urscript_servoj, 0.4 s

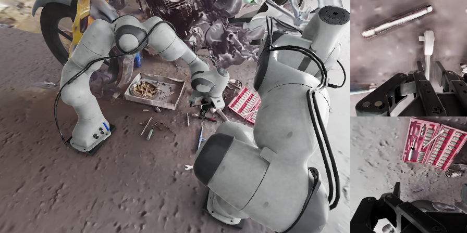R joints -5 -64 -6 -160 -3 126 -8, 348 -445 415, 49 -2 -87, 2 100 -1, 87. L joints -47 40 -10 -101 15 129 17, 355 -108 17, -2 21 -98, 99 10 0, 23. Camera -437 -309 898, 61 29 -74, 43 -90 1
servoj([-0.0944, -1.1086, -0.1012, -2.7894, -0.0556, 2.2023, -0.1450]) # right
rq_move(1) # right
servoj([-0.8255, 0.7027, -0.1681, -1.7665, 0.2554, 2.2566, 0.2949]) # left
rq_move(188) # left

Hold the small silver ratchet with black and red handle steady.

servoj([-0.8262, 0.6979, -0.1690, -1.7719, 0.2537, 2.2542, 0.2932]) # left
rq_move(186) # left
